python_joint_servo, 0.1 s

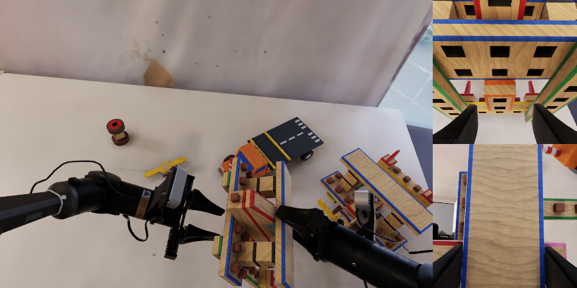R joints -6 58 -25 81 61 -34, 223 -139 238, 50 79 -36, 0 -42 -91, 63. L joints -22 93 -40 87 -64 -45, 219 -5 193, -2 -95 -32, -100 1 1, 47. Camera 2 -36 733, 60 8 -79, 13 -99 0
right.servo_j([-0.102, 1.013, -0.428, 1.417, 1.062, -0.589])
right.gripper.move(0.063)
left.servo_j([-0.383, 1.615, -0.707, 1.513, -1.109, -0.790])
left.gripper.move(0.047)

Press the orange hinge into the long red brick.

right.gripper.move(0.023)
left.servo_j([-0.433, 1.642, -0.722, 1.464, -1.059, -0.758])
left.gripper.move(0.046)
